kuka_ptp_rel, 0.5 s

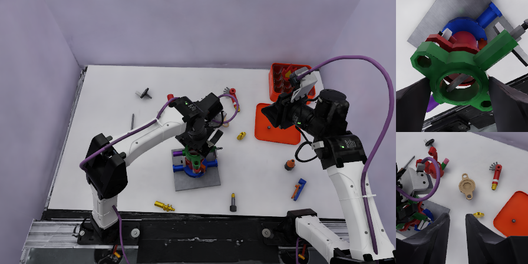R joints 6 56 66 -31 -27 0, 286 -192 339, 78 54 -31, 52 -84 -15, 18. L joints -49 108 98 -64 -3 -11, 254 18 148, 21 -15 -97, -60 -80 -1, 68. Camera -166 15 965, 51 0 -86, 0 -100 0

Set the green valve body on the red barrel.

R: GRIP(18.1)
L: PTP_REL {A1 -0.44, A2 -0.38, A3 -1.94, A4 2.00, A5 -0.25, A6 -0.42}
L: GRIP(26.4)
